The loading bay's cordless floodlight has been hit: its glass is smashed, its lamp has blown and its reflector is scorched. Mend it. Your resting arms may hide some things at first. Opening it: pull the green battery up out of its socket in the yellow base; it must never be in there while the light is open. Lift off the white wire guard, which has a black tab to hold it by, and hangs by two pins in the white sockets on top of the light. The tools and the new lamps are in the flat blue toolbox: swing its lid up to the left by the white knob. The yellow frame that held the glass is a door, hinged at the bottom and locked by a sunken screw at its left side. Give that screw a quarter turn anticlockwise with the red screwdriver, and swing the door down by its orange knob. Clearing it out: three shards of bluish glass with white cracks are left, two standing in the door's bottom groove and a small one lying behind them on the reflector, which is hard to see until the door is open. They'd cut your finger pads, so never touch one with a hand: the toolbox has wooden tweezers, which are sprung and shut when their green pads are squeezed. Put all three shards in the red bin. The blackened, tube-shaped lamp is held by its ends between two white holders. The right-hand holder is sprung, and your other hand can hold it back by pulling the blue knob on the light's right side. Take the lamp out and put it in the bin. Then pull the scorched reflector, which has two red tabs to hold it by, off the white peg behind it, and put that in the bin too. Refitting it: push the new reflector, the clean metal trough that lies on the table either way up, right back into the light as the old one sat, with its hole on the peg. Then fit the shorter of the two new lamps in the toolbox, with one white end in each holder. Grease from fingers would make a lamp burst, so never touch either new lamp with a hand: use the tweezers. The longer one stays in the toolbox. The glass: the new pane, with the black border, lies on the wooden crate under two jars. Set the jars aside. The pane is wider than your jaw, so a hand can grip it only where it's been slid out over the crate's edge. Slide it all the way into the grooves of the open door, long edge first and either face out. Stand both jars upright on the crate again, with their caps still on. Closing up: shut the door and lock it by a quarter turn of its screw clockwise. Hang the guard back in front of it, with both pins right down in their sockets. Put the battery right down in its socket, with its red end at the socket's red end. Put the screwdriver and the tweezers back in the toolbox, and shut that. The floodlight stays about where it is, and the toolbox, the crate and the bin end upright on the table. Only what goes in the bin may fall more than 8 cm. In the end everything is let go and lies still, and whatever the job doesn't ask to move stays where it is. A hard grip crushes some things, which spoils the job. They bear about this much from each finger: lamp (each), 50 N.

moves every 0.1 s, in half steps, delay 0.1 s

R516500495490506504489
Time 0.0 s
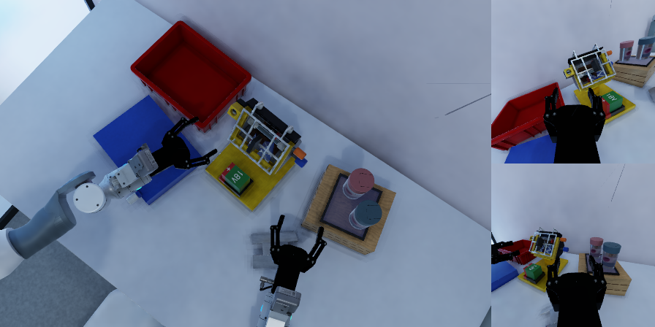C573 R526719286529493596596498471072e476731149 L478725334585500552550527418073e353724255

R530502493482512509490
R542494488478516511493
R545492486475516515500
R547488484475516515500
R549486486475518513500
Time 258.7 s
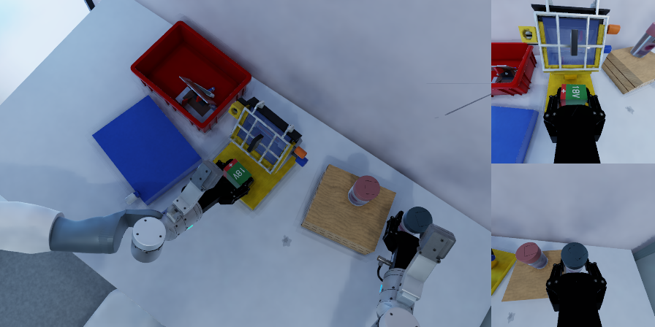C573 R579723287538551577590500456047e530666162 L496742318564543563571497430055e373706281

R426490491 L498512498
R430492493 L496512498
R440500506 L496512498
R453506518e500516506 L498512498
R459512520e498518510 L498512498
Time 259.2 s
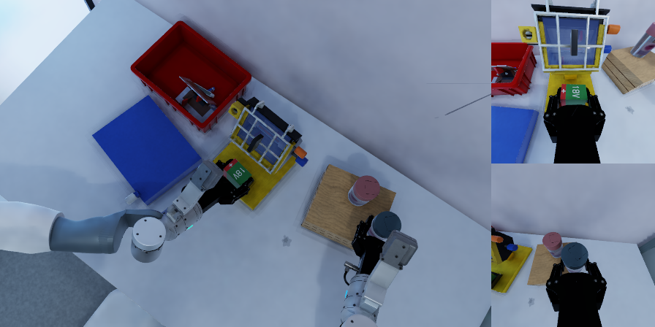C573 R565722287538550578590500456047e530666158 L496742318564543563571497430055e373707281

R471512513 L496512498
R482514509 L496506498500498498490
R488514508 L498502498500496496490
R492518506 L498500498502496496490
R494518504 L500494500
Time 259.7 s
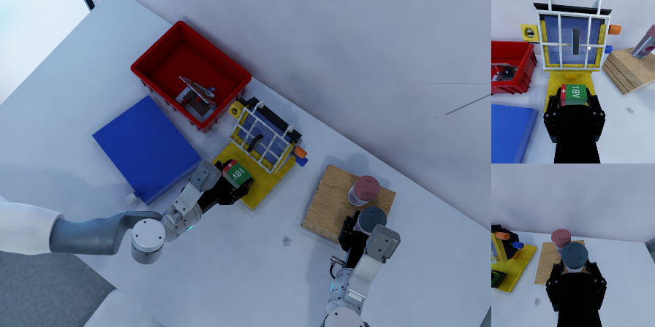C573 R561726289537550578590500457047e530668159 L496742318564541565572495431055e373707280

R494514504 L498496500502498498490
R494512504 L500494500502496496490
R496514502 L500496498504496494490
R498514502 L502498498504496494490
R496508502 L498504498
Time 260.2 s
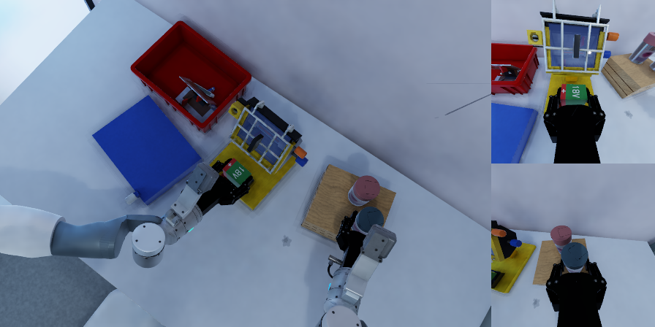C573 R561729289538550578590500456047e530669161 L496740319564537568574494433055e373708279

R496502502
R496500502
R496502502
R496502502
R496500502
hold
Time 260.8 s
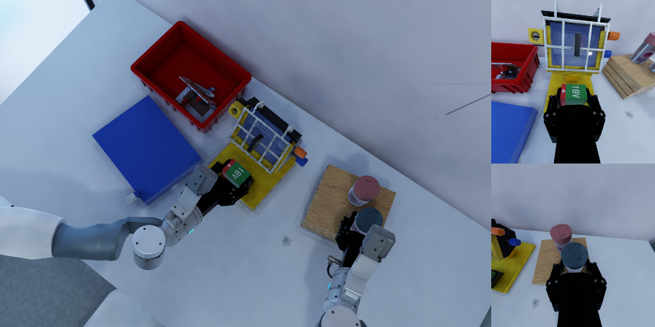C573 R561729289537550578590500457047e530670161 L495741318563537568575494434055e373709279

hold
R498500500500500502514 L500502500
R498500500500500502514 L500504500498500502490
R500500500500500500513 L500506500
L502504502
L500504504
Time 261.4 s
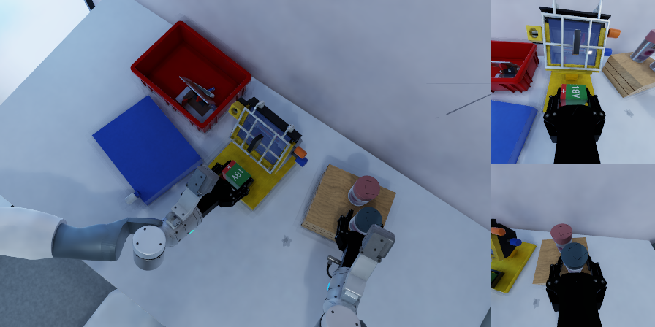C573 R560730289537550578590501457059e530669160 L495742318563538568575494434055e373709279

L500506504
R489484476 L500508502
R478470455 L500512500
R486474463 L500510500
R487478469 L500512500
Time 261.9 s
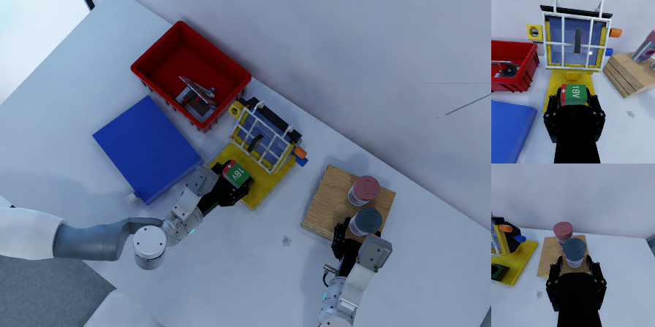C573 R557726283537550578590501457059e530668154 L495742318563537568575494434055e373709279

R483480467 L500514500
R485480469 L500516500
R487482475 L500518500
R491486480 L500518500
R493488484 L498518500
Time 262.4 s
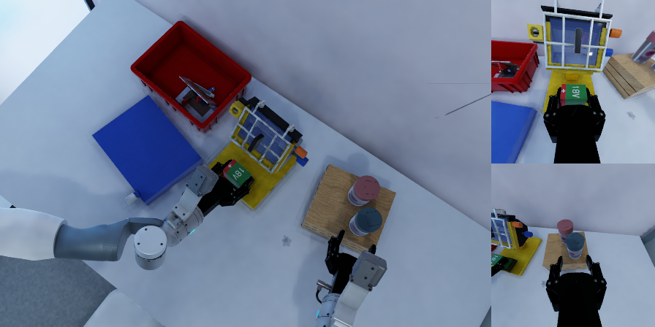C573 R553722277537550578590501457059e529666147 L496742319563537568575494434055e374709278

R493492486 L498520498
R493492486 L498520498
R493492486 L498522498
R496492488 L498516498
R496492488 L500508498
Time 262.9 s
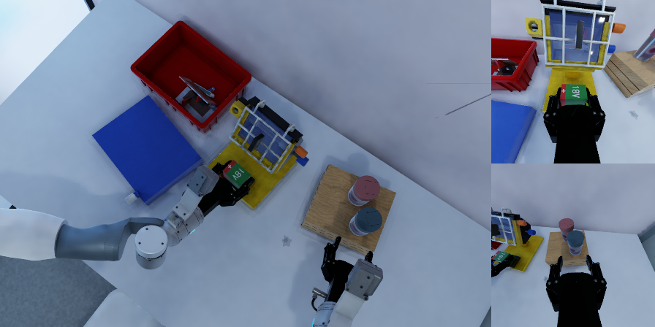C573 R551720274537550578590501457059e528665144 L496744319563538568575494434055e374709278

R498496492 L500508498
R500498496 L500508498
L500506498
L500504498
L500504498
L500504498
L500504498
L500504498
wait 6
L498502498500500500518
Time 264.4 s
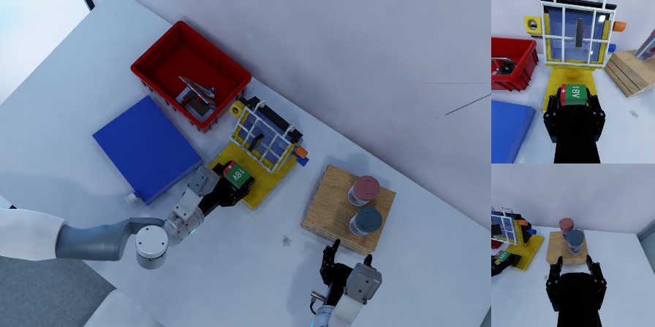C573 R551720273537550578590501457059e528665143 L496745319563538568575494434055e374709278

L498502498500500500518
L500502500500500500515
L500492508
L500492506
L500492506
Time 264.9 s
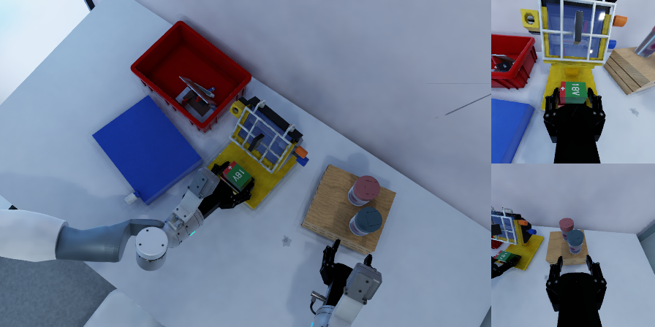C573 R551720273537550578590501457059e528665143 L495747318563539567574494433071e374710278

L500492504
L500494502
hold
L481486481
L462476462
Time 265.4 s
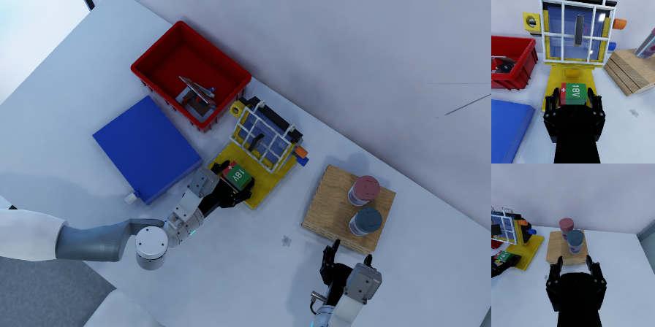C573 R551720273537550578590501457059e528665143 L494744317563538568575494434071e372709278

L473488467
L465490471
L447482470
L447480470
L451486482
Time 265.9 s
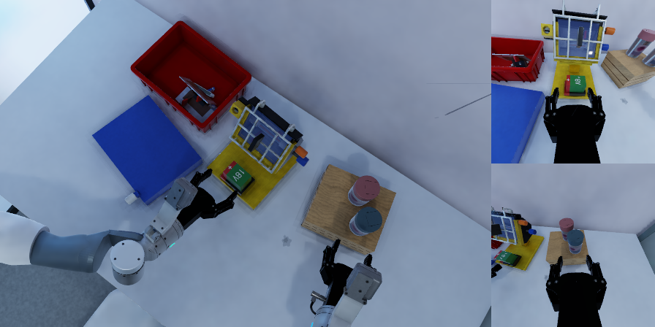C573 R551720273537550578590501457060e528665143 L484739310563538568575494434071e363709278

L456488490e454502490
L458490494e457504488
L466494491
L474496495
L486498497
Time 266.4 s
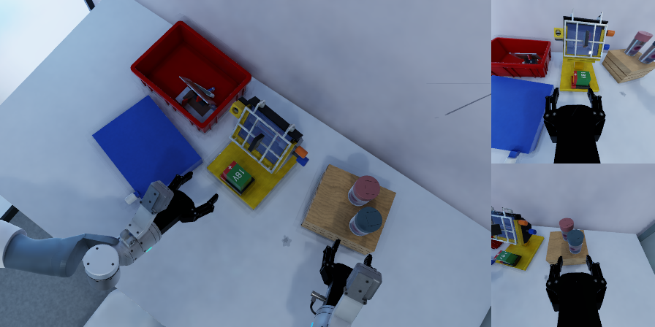C573 R551720273537550578590501457060e528665143 L475735308563537568575494434071e354708277

L488500496
L486500497
L484498497
L484498497
L484498497e484506489
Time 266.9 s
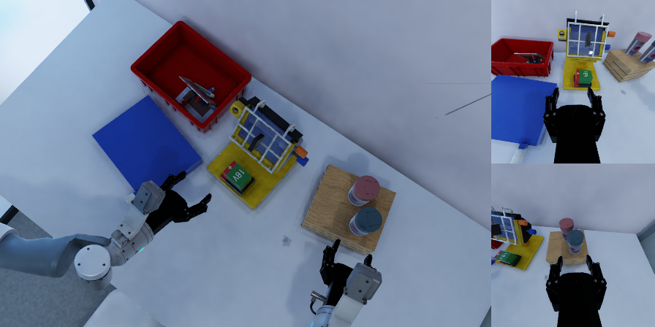C573 R551720273537550578590501457060e528665143 L472734308563538568575494434071e351707277

L486500497e486508489
L492502494
L498502496
hold
hold
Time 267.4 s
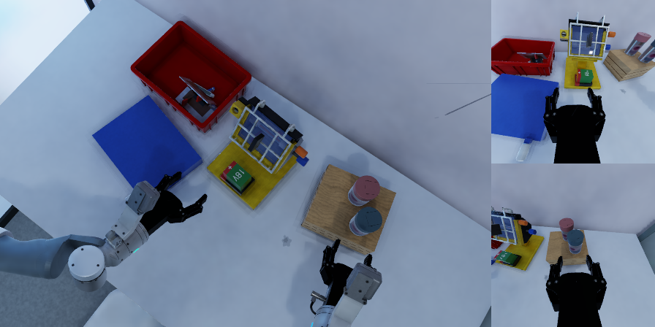C573 R551720273537550578590501457060e528665143 L470734308563538568575494434071e349708276

hold
hold
hold
hold
hold
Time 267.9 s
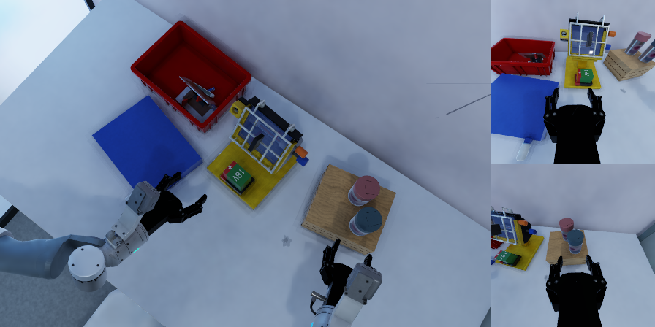C573 R551720273537550578590501457060e528665143 L470734308563538568575494434071e349708276

hold
hold
hold
hold
hold
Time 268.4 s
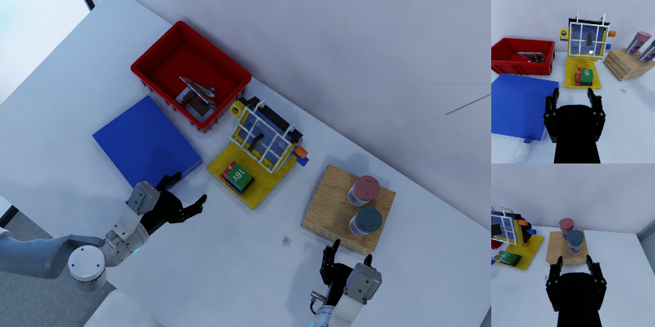C573 R551720273537550578590501457060e528665143 L470734308563538568575494434071e349708276

done
